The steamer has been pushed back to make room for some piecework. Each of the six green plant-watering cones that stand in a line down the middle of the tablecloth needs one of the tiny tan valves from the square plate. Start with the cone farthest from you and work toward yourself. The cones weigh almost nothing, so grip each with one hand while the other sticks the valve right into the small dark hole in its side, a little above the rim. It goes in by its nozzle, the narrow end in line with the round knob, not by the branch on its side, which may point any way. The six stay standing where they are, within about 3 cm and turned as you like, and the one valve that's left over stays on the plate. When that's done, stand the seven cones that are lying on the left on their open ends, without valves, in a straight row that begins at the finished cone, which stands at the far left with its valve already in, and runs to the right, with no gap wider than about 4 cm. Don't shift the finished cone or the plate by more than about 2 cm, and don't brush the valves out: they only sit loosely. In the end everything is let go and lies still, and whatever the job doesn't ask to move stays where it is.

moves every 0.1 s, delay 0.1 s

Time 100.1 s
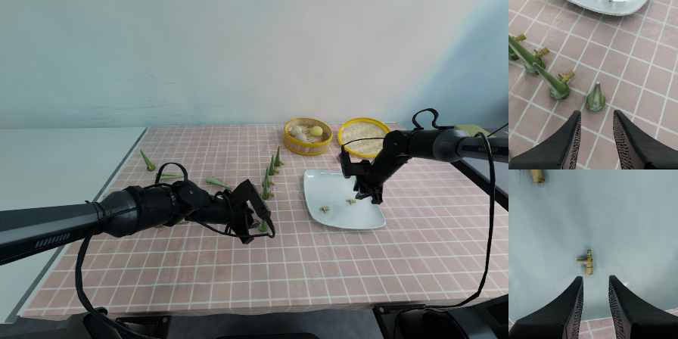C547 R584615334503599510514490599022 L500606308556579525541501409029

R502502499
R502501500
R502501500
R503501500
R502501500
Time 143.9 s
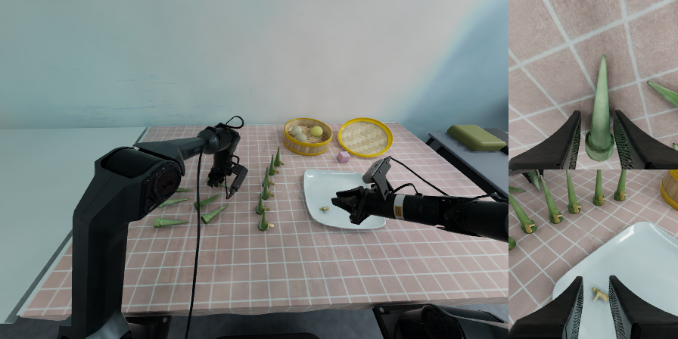C547 R558603322445561556571500570023 L465625355472596509462498407029

L499505498
L499505499499498498470
L499504499499498498470
L499503499500499498485
L499503499500499499485
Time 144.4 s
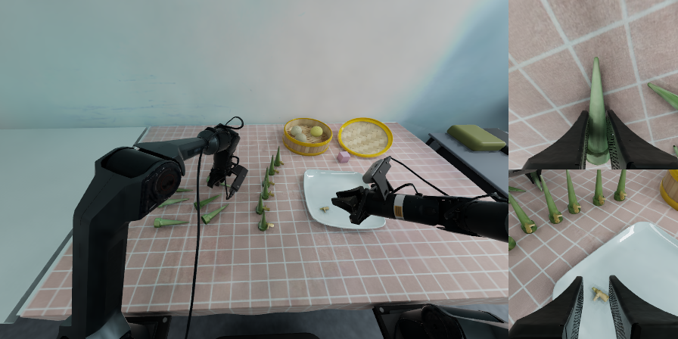C547 R558603322445561556571500570023 L465626355472596509463498407015

L499503498499499499485
L499503498
L499503498
L498491499505496496490
L496479501511492492490
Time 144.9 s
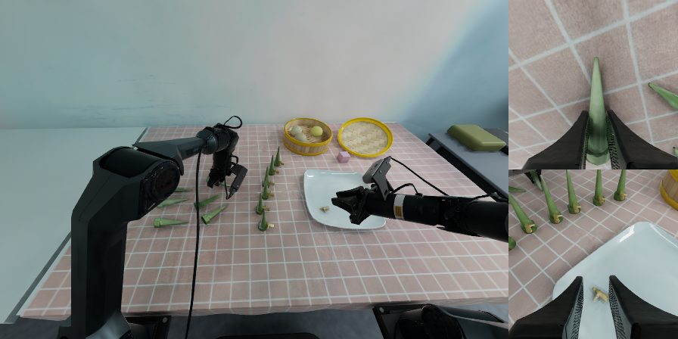C547 R558603322445561556571500570023 L465626355474596509463499407015

L492476503515488489490
L491473508517486488490
L490475513518484487490
L489479514518483487490
L488482513517483486490
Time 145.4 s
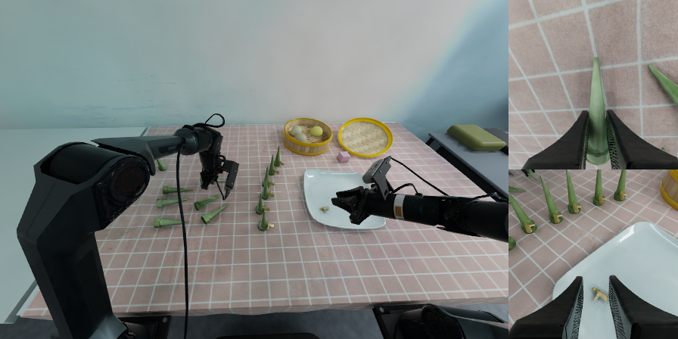C547 R558603322445561556571500570023 L460621355484597521482518403015

L487484513517483486490
L487484514517483486490
L487484514517483487490
L487483515517483487490
L487483515517483486490
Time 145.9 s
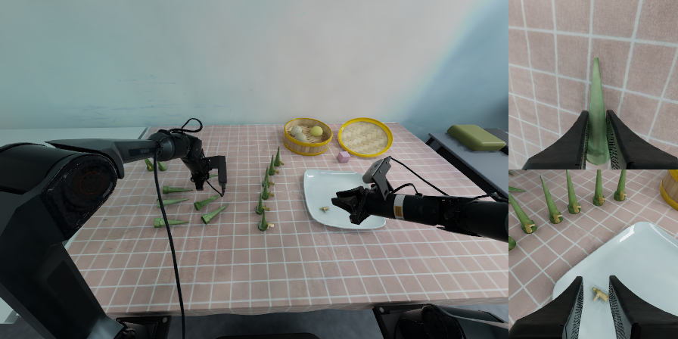C547 R558603322445561556571500570023 L453620357494593536511536408015

L487482515517483486490
L487482515517483486490
L487482515517483486490
L487482515517483485490
L486481515517483485490
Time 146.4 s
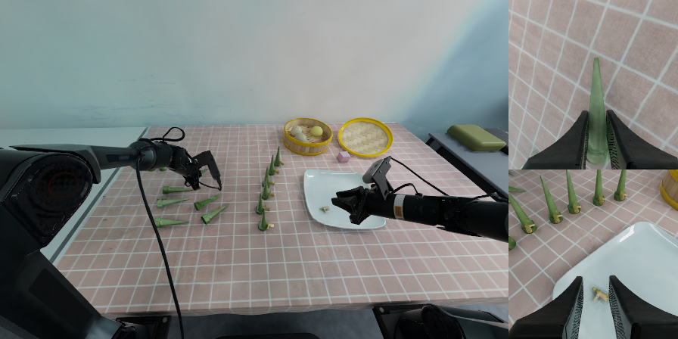C547 R558603322445561556571500570023 L446618360499586551540547422015

L486481515517483485490
L485480515518483485490
L485480516518484485490
L485480516517485485490
L486480515517486485490
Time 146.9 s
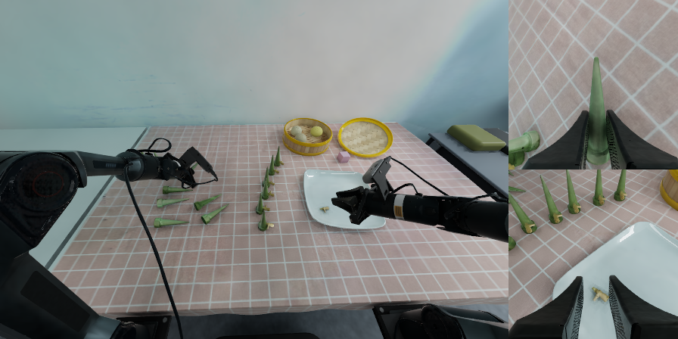C547 R558603322445561556571500570023 L438617363499575566568549445015

L487481514517488486490
L487482514517488487490
L486482514517487486490
L485484514516487486490
L485486514516488486490
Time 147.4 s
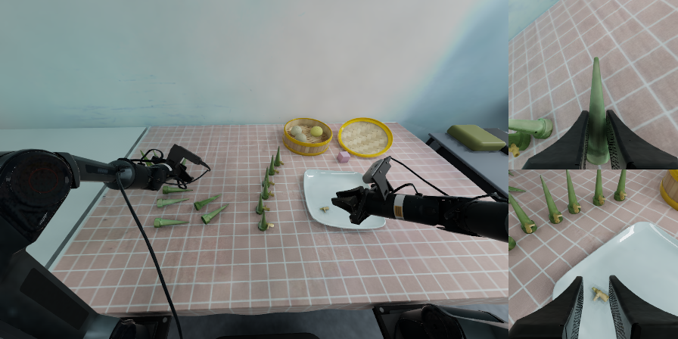C547 R558603322445561556571500570023 L431614367497562579585543469015

L485486514516488486490
L485485513517488486490
L484485513517489486490
L484485514518489485490
L485486514518490485490
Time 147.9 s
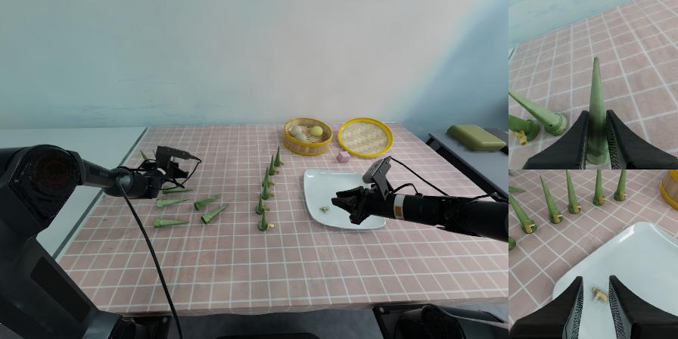C547 R558603322445561556571500570023 L423612370492547588595529493015

L486488515518491485490
L488490516518492486490
L493490513514494490490
L497490514512497493490
L500491515510498495490
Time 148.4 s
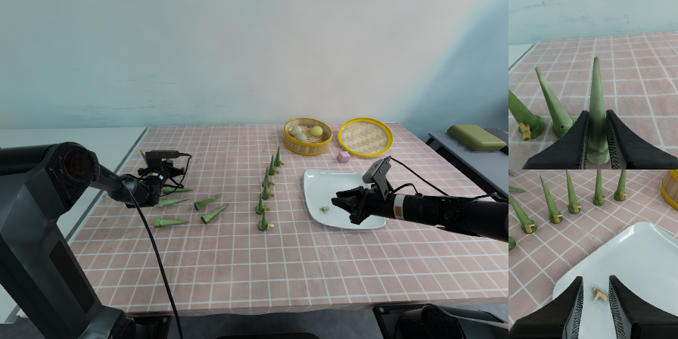C547 R558603322445561556571500570023 L417613373487533593599512510015

L501491516510499495490
L501491516510499495490
L502490515510500495490
L502490515510500495490
L502488514509500497490
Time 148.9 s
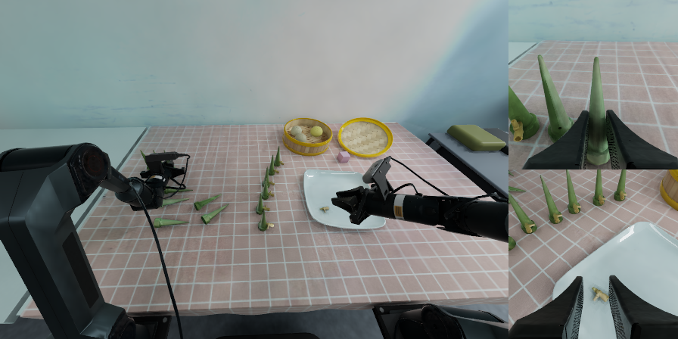C547 R558603322445561556571500570023 L416616375485528595599504514015

L503488512507501498490
L503489510505501499490
L504489509504501499490
L504488508504501500490
L504489508504501500490
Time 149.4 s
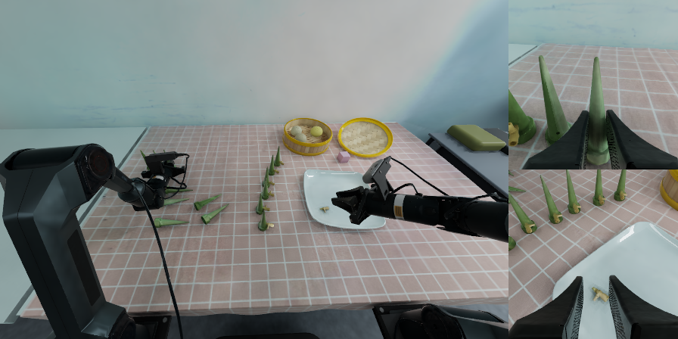C547 R558603322445561556571500570023 L415616377485525596599501515015

L504489508504501500490
L503490507503501500490
L503492504
L503495502
L503497501
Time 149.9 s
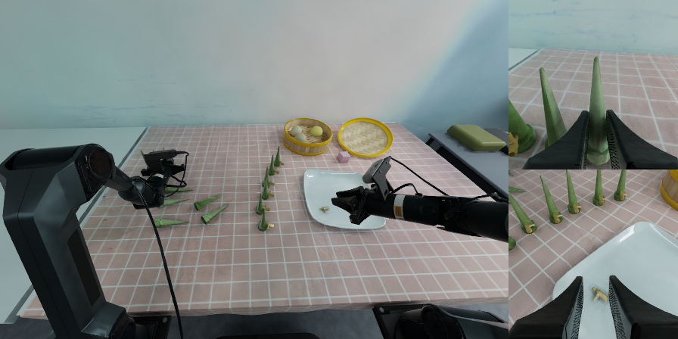C547 R558603322445561556571500570023 L415614378485523596599501515015

L503497501
L502497501
L501497501
L500497501
L500498500
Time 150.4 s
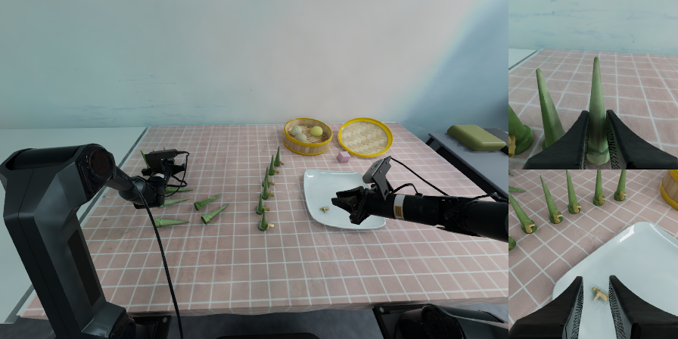C547 R558603322445561556571500570023 L415614378485522596599501515015

hold
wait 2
L500503500500501503490
L500506500499501505490
L500507500499501505490
L500509500499501504490
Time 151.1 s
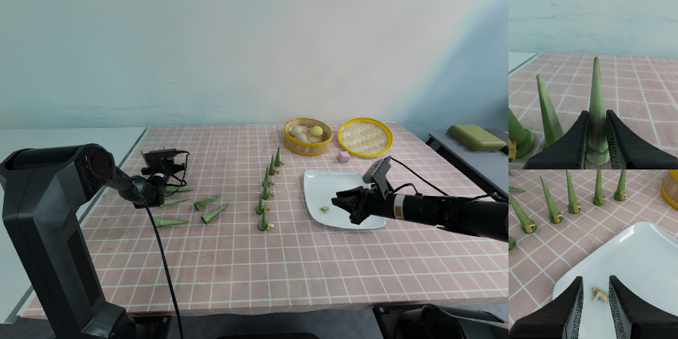C547 R558603322445561556571500570023 L415613379485521597599502515015

L500509500499501503490
L500507500
L500506500499501502514
L500506499499500501514
L500506499499500501510
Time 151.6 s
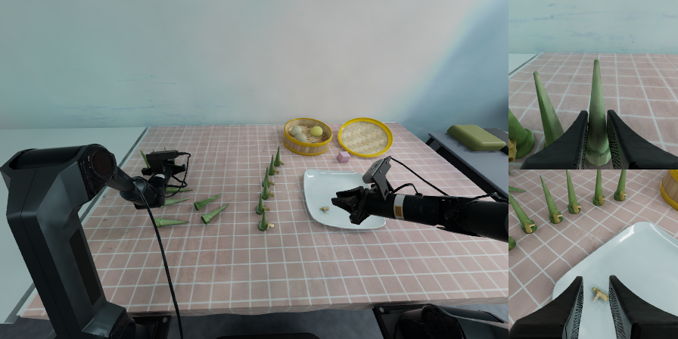C547 R558603322445561556571500570023 L415614379485521597599505514022

L500505499
L500503500
hold
hold
hold
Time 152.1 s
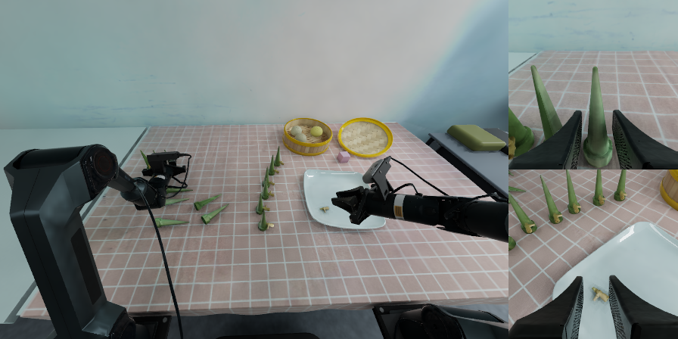C547 R558603322445561556571500570023 L416615379485522597599506514027

L502497486495501503500
L505493471489503506500
L505493470488503506500
L505492470486504508500
L506491470485505510500
L506491469483506513500
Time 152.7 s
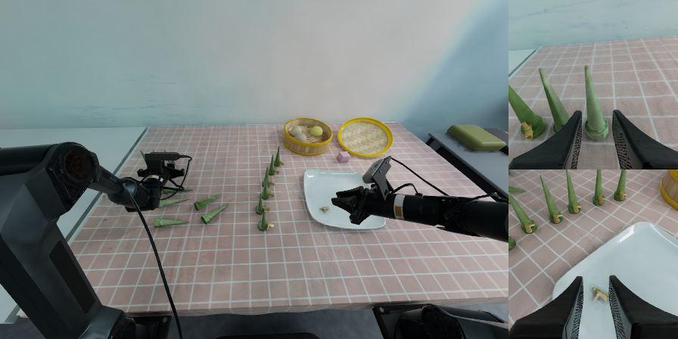C547 R558603322445561556571500570023 L418611370487532594599515509027

L506491470483507514500
L505493472483508514500
L505494473484509514500
L505497475484509515500
L505498477484509515500
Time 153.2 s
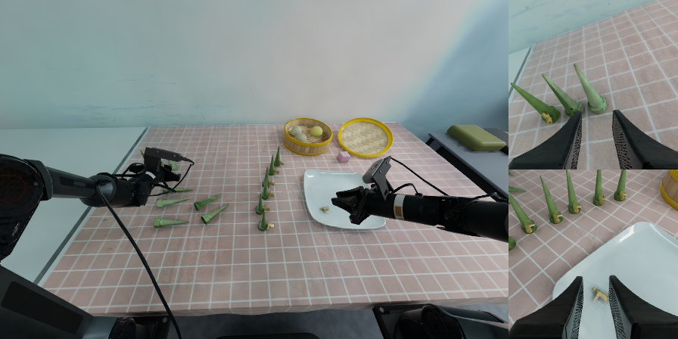C547 R558603322445561556571500570023 L420606360489548587594534493027

L504500479483510514500
L505501480483510513500
L506499484484511514500
L506498486485511514500
L505499486484511514500
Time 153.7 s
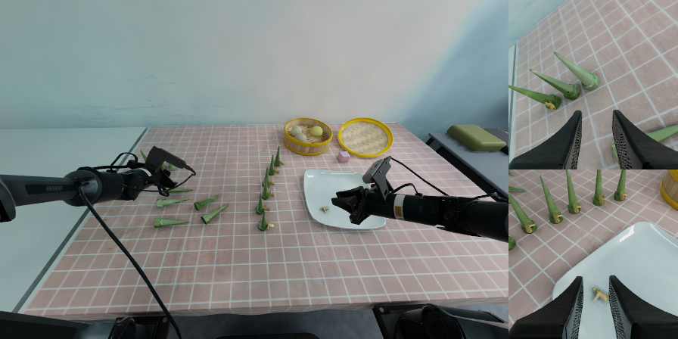C547 R558603322445561556571500570023 L422606353490564576583548471027

L505500486483512514500
L504501487483512514500
L504501488483513513500
L504502489483512511500
L505502489483511510500
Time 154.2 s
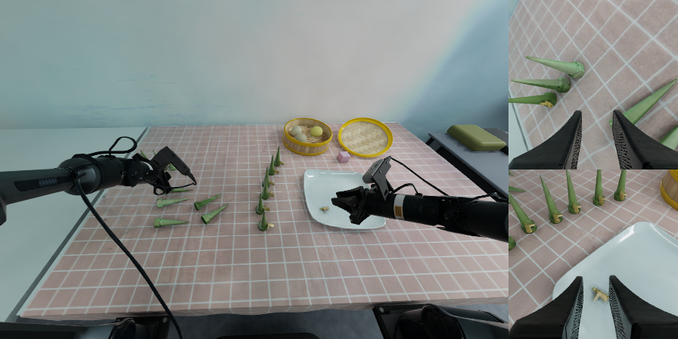C547 R558603322445561556571500570023 L424606349488578562564554445027

L505504490482511510500
L504507491481511511500
L503510491480511511500
L502511492480511511500
L501511493480511511500
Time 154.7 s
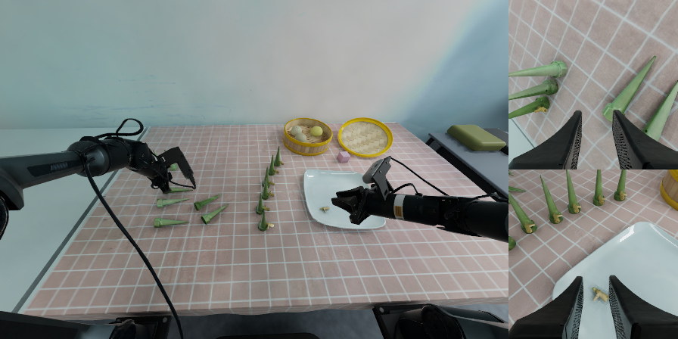C547 R558603322445561556571500570023 L426607348485588545547547425027

L501511493480512510500
L501512493479512510500
L501512493479511510500
L501513493478511510500
L500513492479509509500
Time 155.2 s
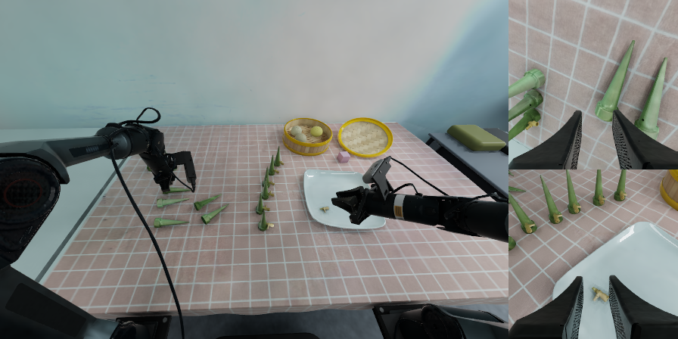C547 R558603322445561556571500570023 L427611347479594525527530409027

L499510492484507506500
L499508492487505505500
L499508493488504505500
L499509493488504505500
L499509492487504505500
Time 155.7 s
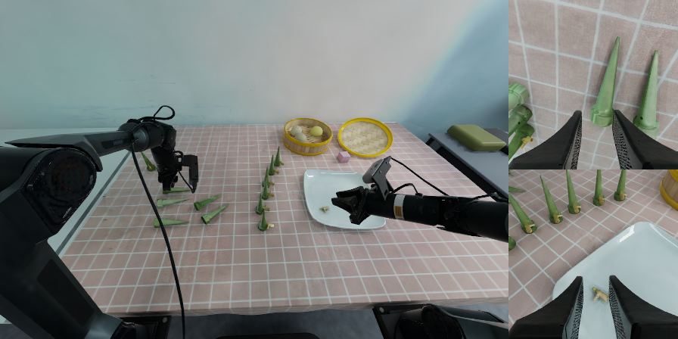C547 R558603322445561556571500570023 L427615347473596510517515403027

L498507493490503503500
L498503493493502502500
L499501493496501502500
L499500494497500501500
L499500494497500501500
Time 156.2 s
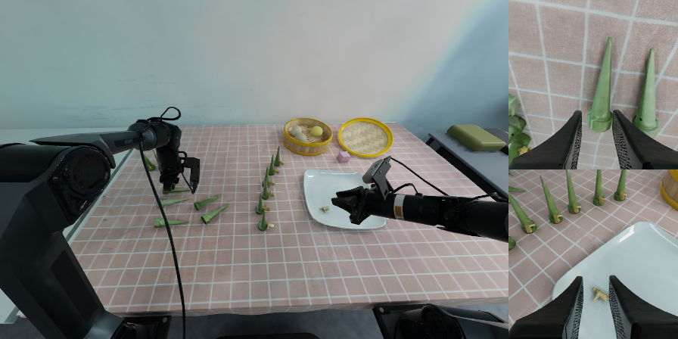C547 R558603322445561556571500570023 L427617347471596504513508401027

L499500494497499501500
L499500495
L499500497
hold
hold
